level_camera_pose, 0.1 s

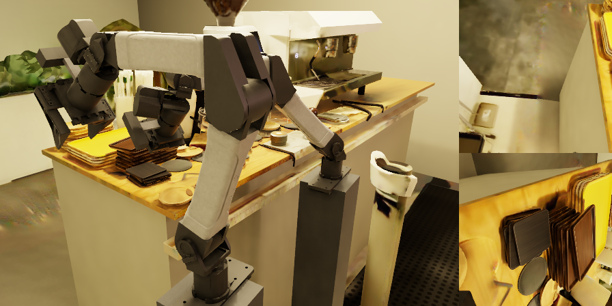R -171 337 976, -45 71 54, -45 -70 55, 42. L -320 248 735, -63 64 44, 56 0 83, 74. Camera 481, 0 36 93, 100 0 0
R457584494455571554455430555042 L420562434437564544556500583074

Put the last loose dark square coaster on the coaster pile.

R457585494456571555454430554042
